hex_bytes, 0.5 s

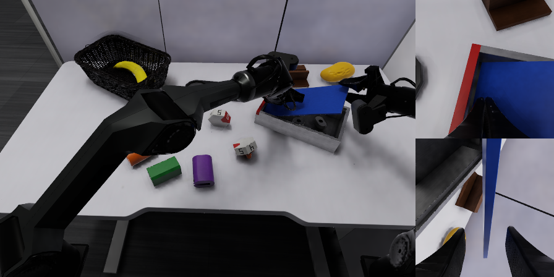R 354 410 496, -42 41 81, -41 -88 23, 36. L 194 484 551, 21 77 60, 94 0 -33, 0. Camera 536, -1 77 63, 100 1 0

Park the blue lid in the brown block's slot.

8027FD82B800800800A4B801805804800800800FFF
